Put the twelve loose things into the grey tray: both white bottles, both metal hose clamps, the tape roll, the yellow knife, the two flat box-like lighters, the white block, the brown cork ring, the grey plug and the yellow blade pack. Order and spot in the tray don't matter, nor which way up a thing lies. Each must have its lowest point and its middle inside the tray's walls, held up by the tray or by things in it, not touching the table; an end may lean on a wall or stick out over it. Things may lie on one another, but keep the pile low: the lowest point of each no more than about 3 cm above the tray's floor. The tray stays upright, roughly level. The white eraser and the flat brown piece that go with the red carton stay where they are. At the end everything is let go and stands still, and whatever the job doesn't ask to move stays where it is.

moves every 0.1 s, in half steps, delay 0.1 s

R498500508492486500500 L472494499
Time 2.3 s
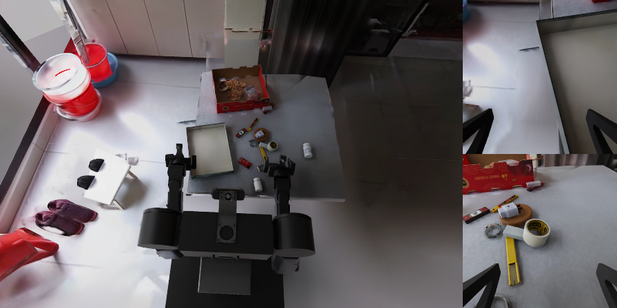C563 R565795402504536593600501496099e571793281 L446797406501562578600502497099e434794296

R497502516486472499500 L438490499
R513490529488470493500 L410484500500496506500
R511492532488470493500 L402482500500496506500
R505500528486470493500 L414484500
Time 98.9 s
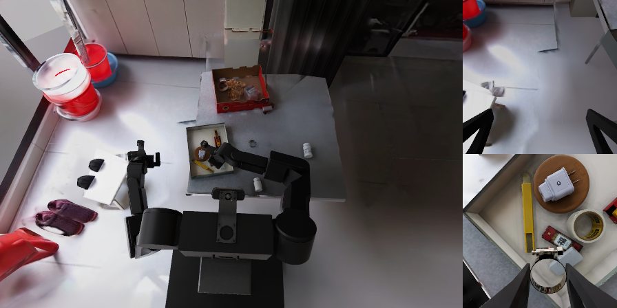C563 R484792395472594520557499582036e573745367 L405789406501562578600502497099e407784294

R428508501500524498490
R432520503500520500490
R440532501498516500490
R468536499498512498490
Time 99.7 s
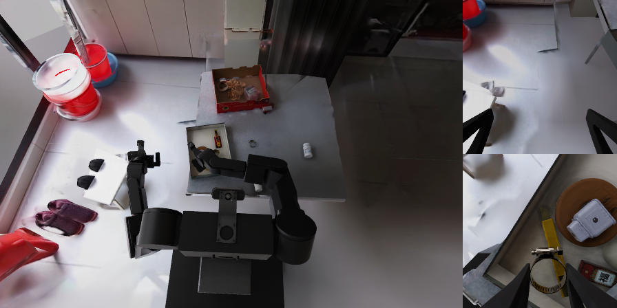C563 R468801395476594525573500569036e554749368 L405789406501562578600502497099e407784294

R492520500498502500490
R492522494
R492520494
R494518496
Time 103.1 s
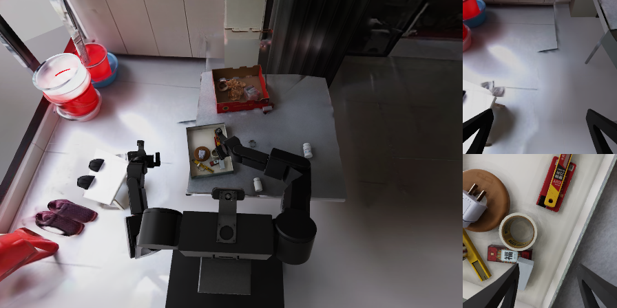C563 R499797411483594528586500552060e577743367 L405789406501562578600502497099e407784294

R576492545502514502500
R578492546502516500500
R576492547502516500500
R572492545502516502500
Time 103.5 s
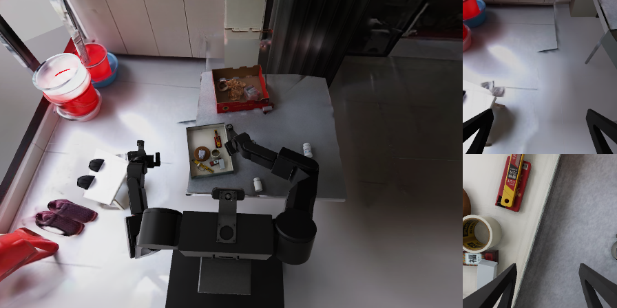C563 R511798417485594529589500545064e584742365 L405789406501562578600502497099e407784294

R576490547502516502500
R578492544502516500500
R580494546502516500500
R570506543502514500500
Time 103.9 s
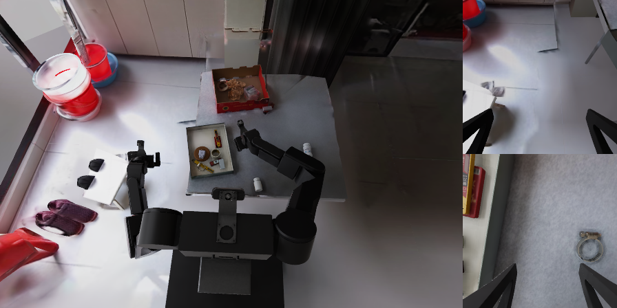C563 R524799424487594530592500538064e589741363 L405789406501562578600502497099e407784294

R564514539502514500500
R545510526500510500500
R529514515502506500500
R516522509e502520490
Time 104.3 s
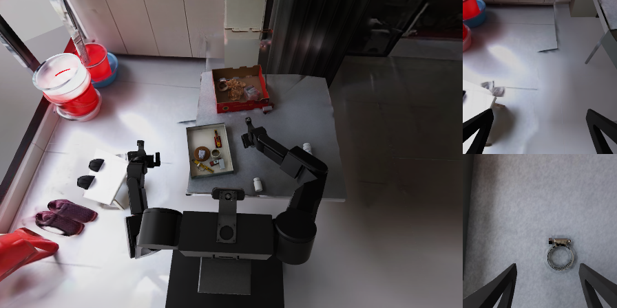C563 R532802429489594532594499533064e591741362 L405789406501562578600502497099e407784294

R512528501
R510526502498506502500
R500512506
R498506508
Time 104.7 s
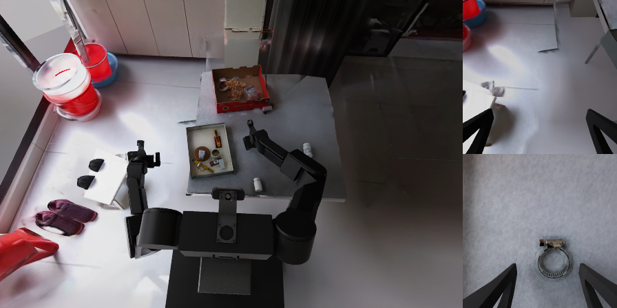C563 R534808429490594532595499532064e591744360 L405789406501562578600502497099e407784294

R500508504
R502510502
R500506504
R498504504
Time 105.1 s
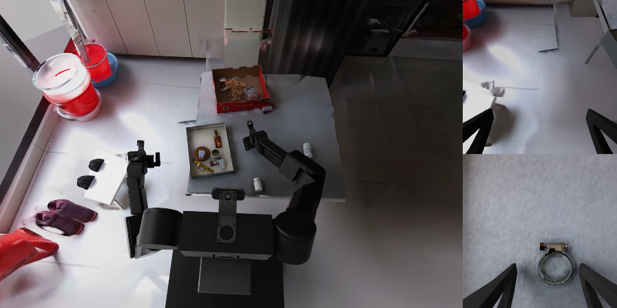C563 R534810430490594532595499531064e590745360 L405789406501562578600502497099e407784294

R500502504
R502502502
hold
hold
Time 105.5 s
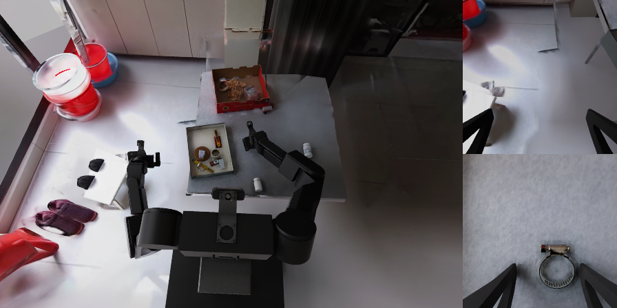C563 R534811430490594532595499531064e590745360 L405789406501562578600502497099e407784294

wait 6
R502500502500500502460
R502500502500500502460
R504502502500502500460
R502500500500500500467
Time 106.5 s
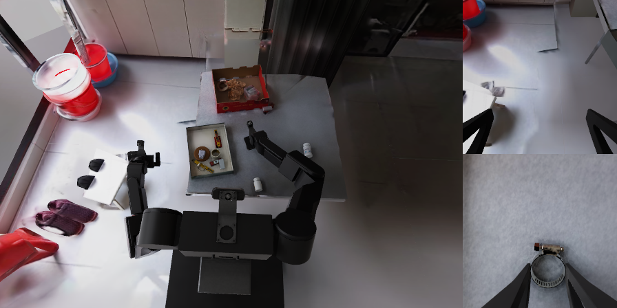C563 R534811430489594533595500532034e590745360 L405789406501562578600502497099e407784294

R502500500500500500467
R502500500500500500467
R502480500
R500460500
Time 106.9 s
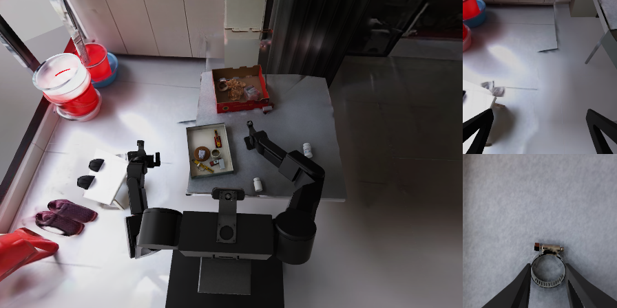C563 R534811430489594532595500531034e590745360 L405789406501562578600502497099e407784294

R480426495
R464400492
R462412504508494504490
R476450509508494502490
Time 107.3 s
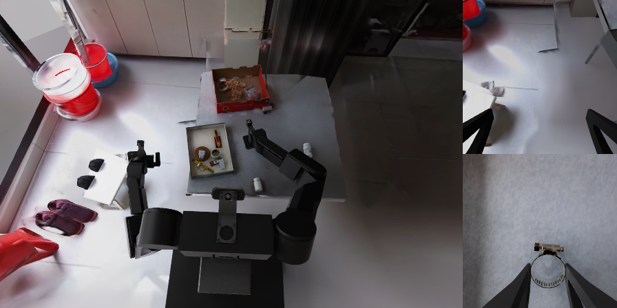C563 R531802427490595530595500530034e591743361 L405789406501562578600502497099e407784294

R494482506
R498486506
R500486506
R498486506
R498492504
R500492504
R500492504
R500492504
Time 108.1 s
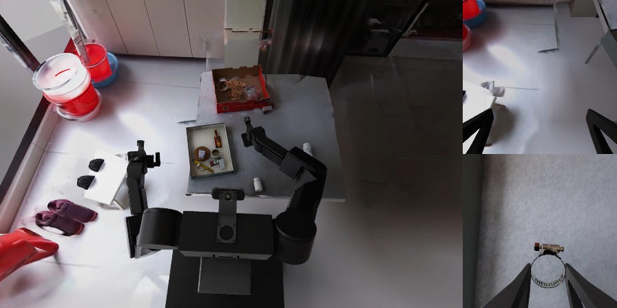C563 R529799427490594531595500531034e591741362 L405789406501562578600502497099e407784294

R500494502
R500498500
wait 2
R477488489500498502490
R455476478500496502490
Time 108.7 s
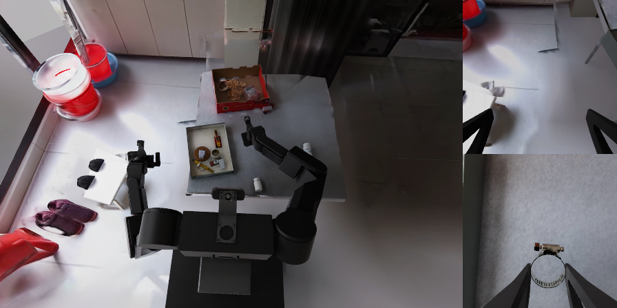C563 R529798427490594532595500530034e591741362 L405789406501562578600502497099e407784294

R437474471502492502490
R422476467502490502490
R418490462500490500490
R422496463500490500490
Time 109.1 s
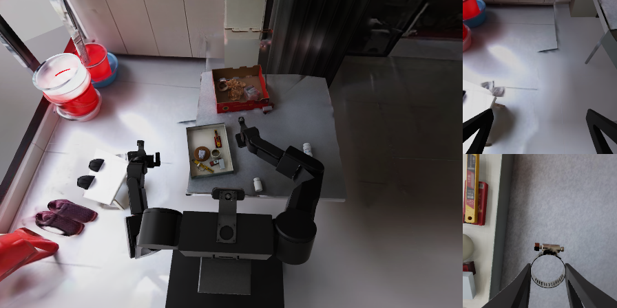C563 R520793423489594532595500532034e587741364 L405789406501562578600502497099e407784294

R426500463498490502490
R428500463500492500490
R430504461500492500490
R424506457498490500490
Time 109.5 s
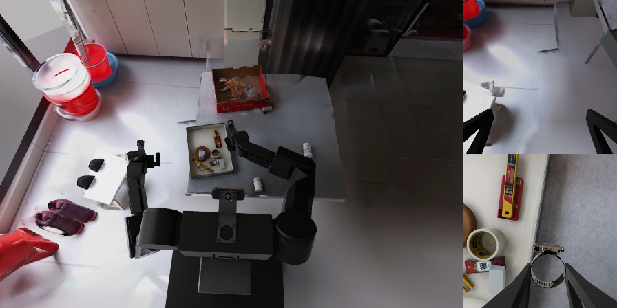C563 R508792417488594532594499535034e579742367 L405789406501562578600502497099e407784294

R426506459498492500490e449500516
R428508459498492500490e449498514
R430504461498490500490
R430498465500492502490
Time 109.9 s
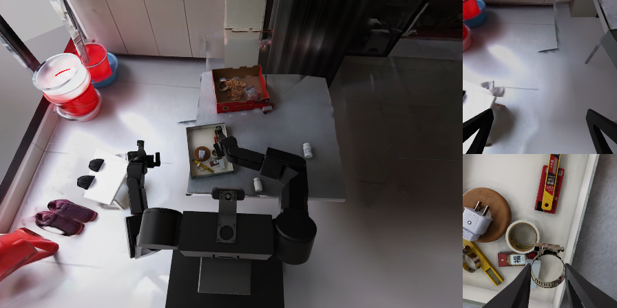C563 R495793410487594531592500539034e570743369 L405789406501562578600502497099e407784294

R430500463500492500490
R428504459498492500490
R428506461498492500490
R432510463498494500490e438492509
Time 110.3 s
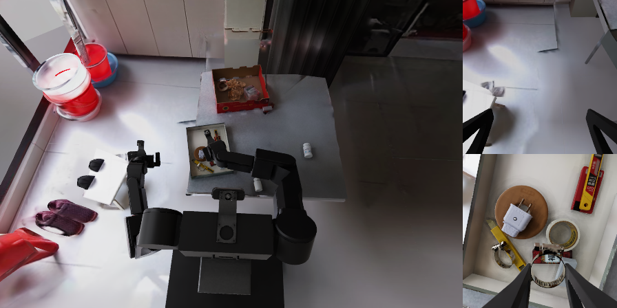C563 R482792404485594531590501543034e560743371 L405789406501562578600502497099e407784294

R438522465498496498490e440496505
R449526474502494496490
R465522484
R483534487
